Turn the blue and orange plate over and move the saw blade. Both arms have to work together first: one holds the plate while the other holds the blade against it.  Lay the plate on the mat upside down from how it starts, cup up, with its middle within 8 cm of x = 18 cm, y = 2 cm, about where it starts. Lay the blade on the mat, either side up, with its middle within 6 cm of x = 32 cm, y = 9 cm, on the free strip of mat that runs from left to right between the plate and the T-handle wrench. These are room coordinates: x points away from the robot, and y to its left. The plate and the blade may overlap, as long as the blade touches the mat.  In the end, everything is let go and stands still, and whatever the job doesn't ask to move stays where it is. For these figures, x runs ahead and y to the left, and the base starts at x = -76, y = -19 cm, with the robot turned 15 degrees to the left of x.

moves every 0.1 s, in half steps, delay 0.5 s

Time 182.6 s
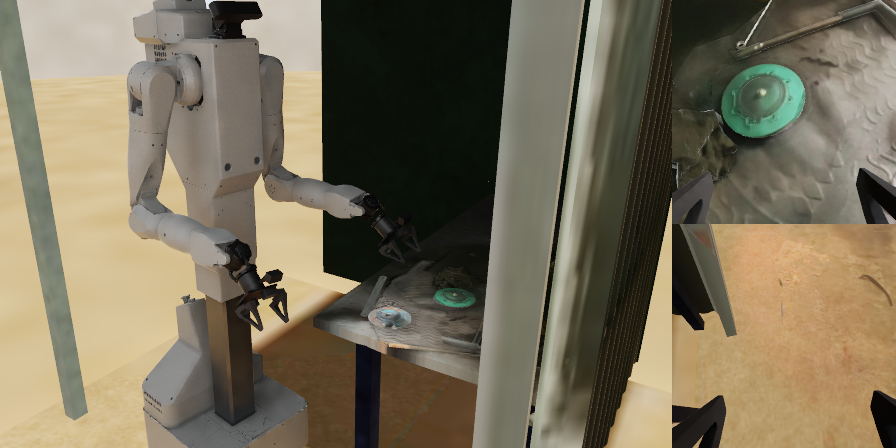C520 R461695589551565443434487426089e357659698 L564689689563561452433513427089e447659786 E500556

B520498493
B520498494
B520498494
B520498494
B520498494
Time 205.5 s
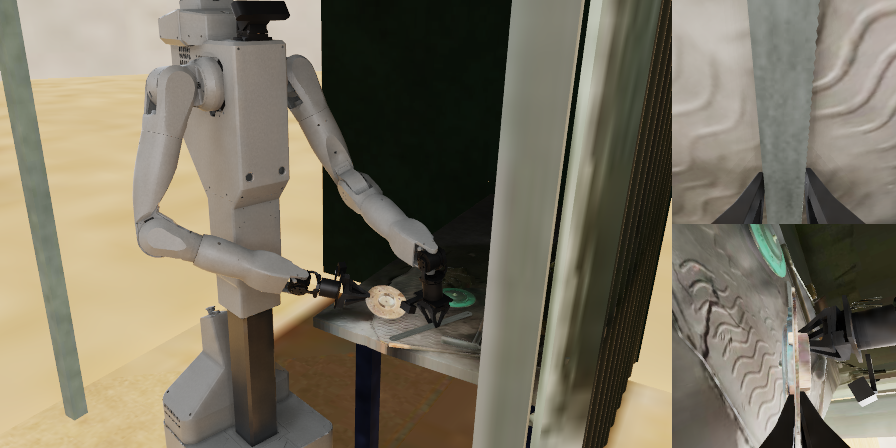C520 R528708654597525494523407473003e374655650 L573722637510599506450500587025e513645725 E500556

R497518503
R499510504
R502502507
R502500504
R500498503
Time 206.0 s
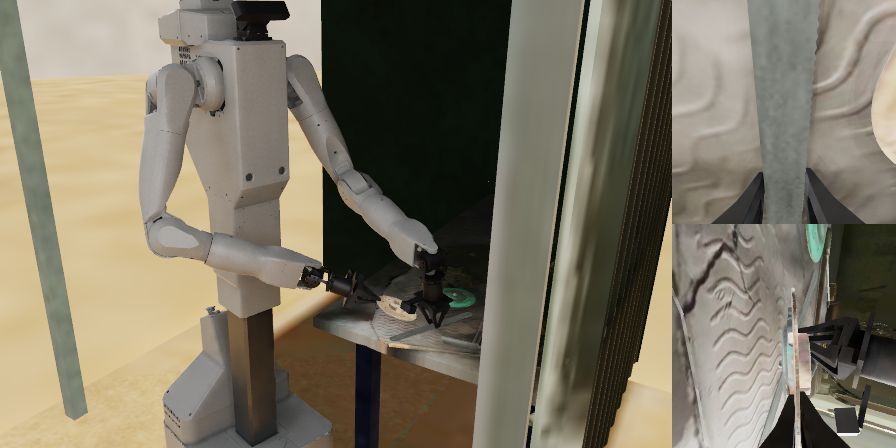C520 R534710650593536492536407498003e382653642 L574722637510599505450501587025e513645725 E500556

R500498503
R500498503
R499496504
R500498503
hold
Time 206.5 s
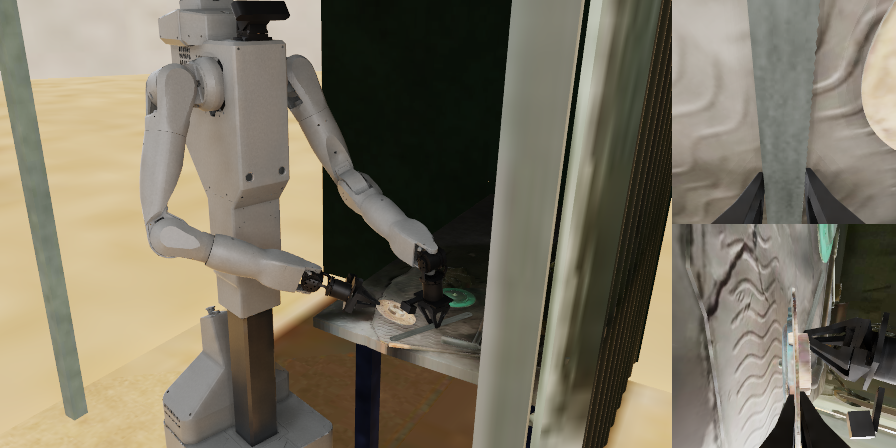C520 R534712650593536492536407498003e382653642 L574722637510599505450501587025e513645725 E500556

hold
R500496503
hold
hold
R499498502500500500514 L499498502500500500514
R500500500500500500509
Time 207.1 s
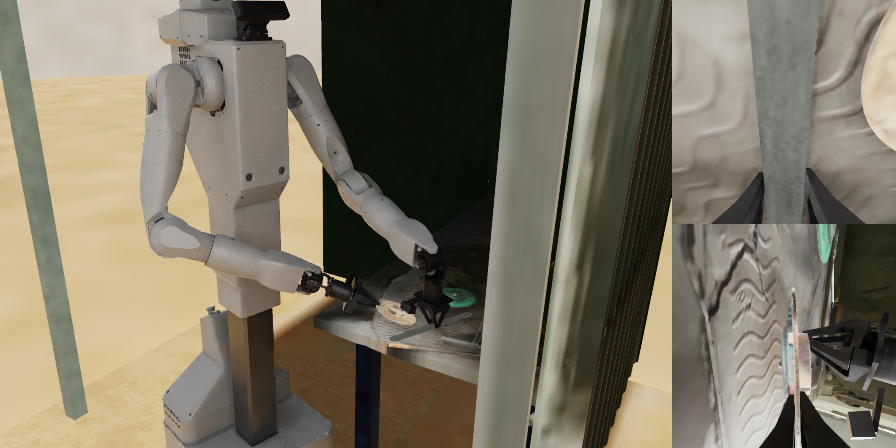C520 R534712650593535493535406498003e382653643 L574722637510599505450501587025e513646725 E500556

R500502500500500500520 L500496500500500500514
R500500497498502499513 L502496501502500501505
R500500494498502499521 L503496503
R500500494498502499515 L502498504
R500500494498502499519 L502480504
R500500494498500499512 L502464504
R491498495499500502506 L501442508494498498500
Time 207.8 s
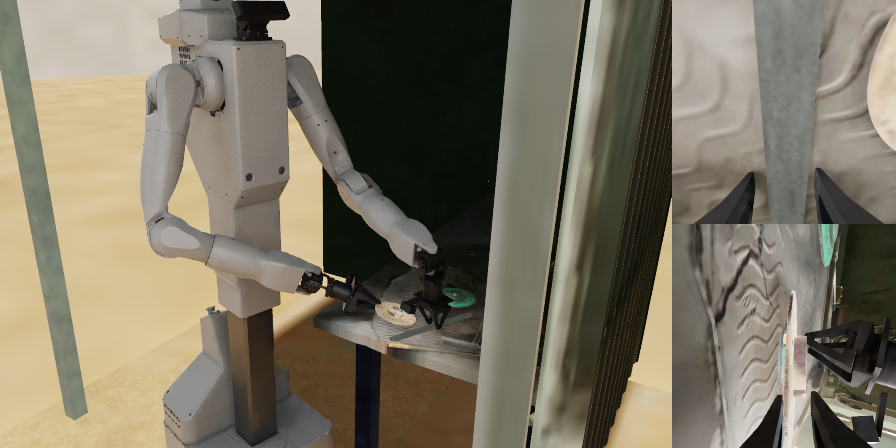C520 R534713651593535493535406497024e383653643 L573722636510599504450501587038e513646725 E500556

R480498496 L503430518491496495500
R465498494 L505424546485494493500
R451500495 L505424565479492490500
R443498493 L501438582478490489500e496510634
R443490493 L495452585476490488500e490504636
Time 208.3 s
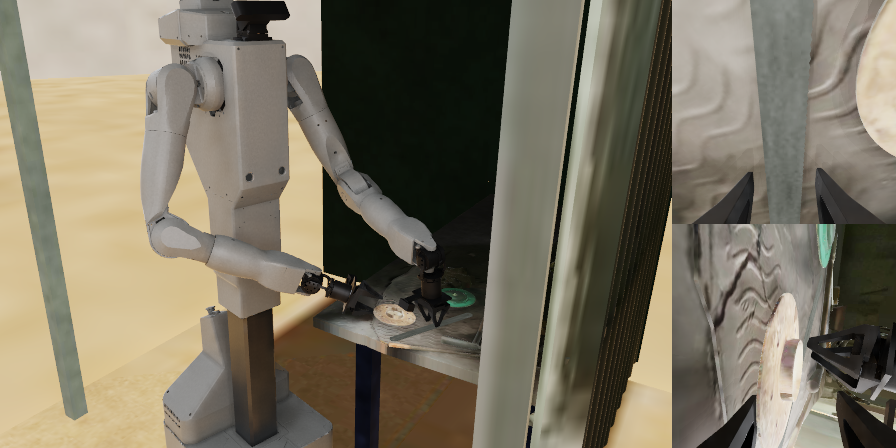C520 R534713652594534494534406497048e381653643 L572717635511599504451502587038e513646729 E500556

R439476495 L500468574481494489500
R436464495 L496480563484494491500
R436458495 L495490530491498495500
R440458493 L495494509
R452462491 L497494495
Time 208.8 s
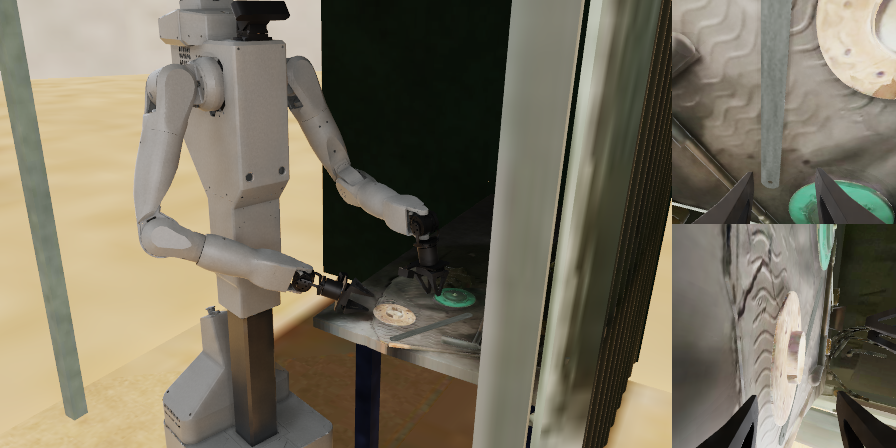C520 R525710653594534495534406497048e373652642 L573698648520597487446522581038e512649749 E500556

R464468493 L501492496
R479484490 L503492497
R491496489 L501492496
R497500492 L501494496
R498498493 L500494497
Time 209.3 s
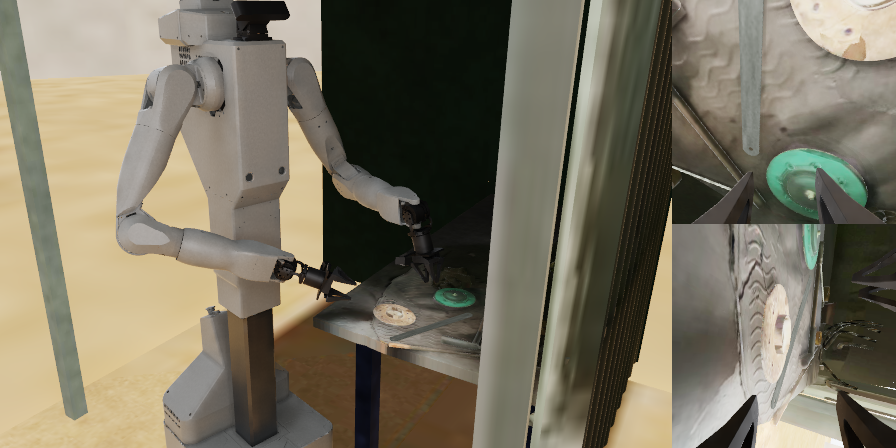C520 R512700655594534495534406497048e361648638 L573697657524595481444529578038e509649763 E500556

R498498493 L501496498
R498498493
R498498496
hold
hold
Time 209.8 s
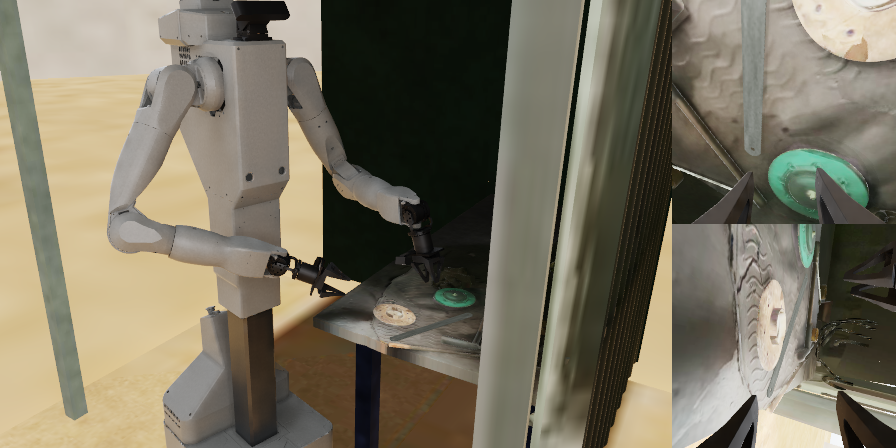C520 R509699654594535495535406497048e357647636 L574696657524595481445530578038e509649763 E500556

hold
hold
hold
hold
hold
